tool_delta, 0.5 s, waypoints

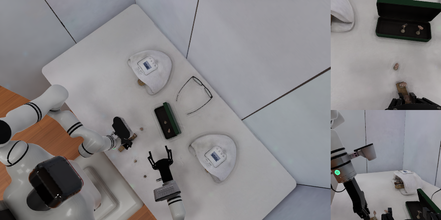R -25 1207 57, -30 29 91, 95 -2 32, 66. L -163 1300 122, 30 94 17, 51 0 -86, 17. Camera 1335, 0 98 19, 100 0 0

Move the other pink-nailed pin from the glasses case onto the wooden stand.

R488521541436504509462 L512486470500502500504
